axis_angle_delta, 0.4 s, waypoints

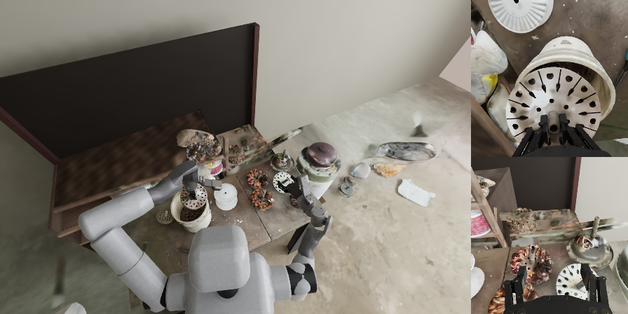R 471 -321 261, 93 28 -25, 29 -96 1, 72. L 417 151 293, 20 9 -98, -98 0 -20, 16. Camera -96 -37 1216, 62 -3 -79, -8 -100 -3

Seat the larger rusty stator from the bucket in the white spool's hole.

left position: -1.1 -11.7 0.6; rotation: -0.85 0.53 0.02 10.1; gripper: 0.0
